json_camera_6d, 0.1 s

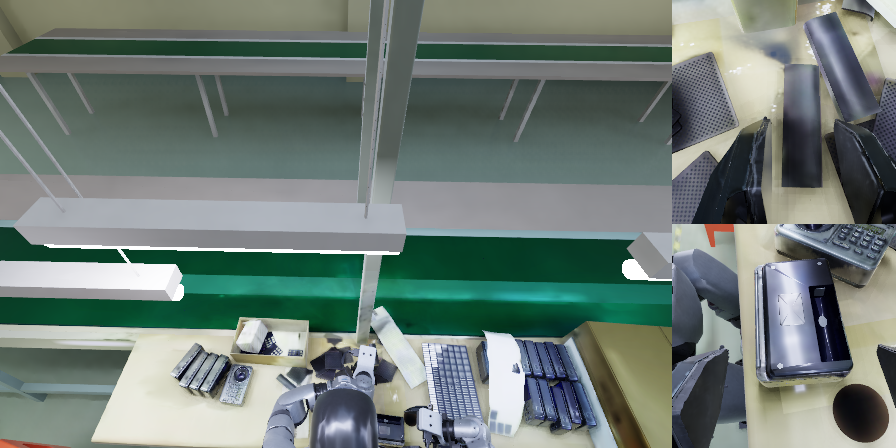R 189 544 873, -80 30 52, 19 -70 69, 79. L 91 443 1040, 13 0 99, 98 15 -13, 32. Camera 1073, 0 -69 -72
{"right": {"position": [0.189, 0.544, 0.873], "rotation": [-0.565, -0.654, -0.503, 0.190, -0.696, 0.692], "gripper": 0.079}, "left": {"position": [0.091, 0.443, 1.040], "rotation": [0.149, -0.989, -0.023, 0.980, 0.151, -0.128], "gripper": 0.032}}

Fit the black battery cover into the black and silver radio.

{"right": {"position": [0.201, 0.536, 0.868], "rotation": [-0.548, -0.673, -0.496, 0.240, -0.695, 0.678], "gripper": 0.080}, "left": {"position": [0.091, 0.446, 1.041], "rotation": [0.155, -0.988, -0.024, 0.980, 0.157, -0.126], "gripper": 0.032}}
